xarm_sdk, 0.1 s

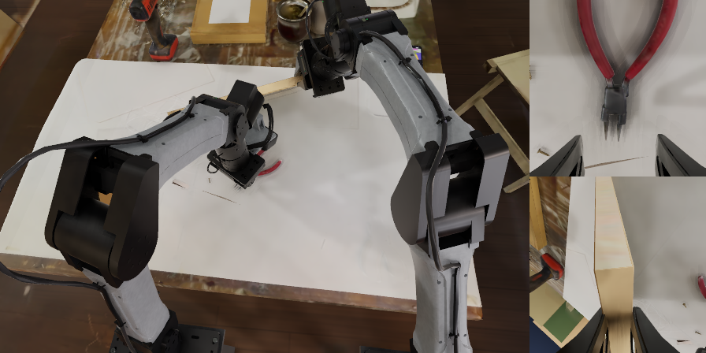R 515 16 179, 38 48 -79, -77 -32 -56, 17. L 350 133 50, 11 0 -99, -53 -85 -6, 46. Camera 5 -3 721, 45 11 -88, 11 -99 -7
right.set_servo_cartesian([515.3, 16.0, 179.4, -144.9, 14.2, -57.9])
right.set_gripper_position(149)
left.set_servo_cartesian([349.5, 133.0, 50.5, -176.6, -5.4, -32.3])
left.set_gripper_position(402)

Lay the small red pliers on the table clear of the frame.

right.set_servo_cartesian([515.3, 15.8, 179.3, -144.9, 14.1, -57.9])
right.set_gripper_position(117)
left.set_servo_cartesian([364.0, 129.9, 36.3, -175.3, -4.6, -35.5])
left.set_gripper_position(398)
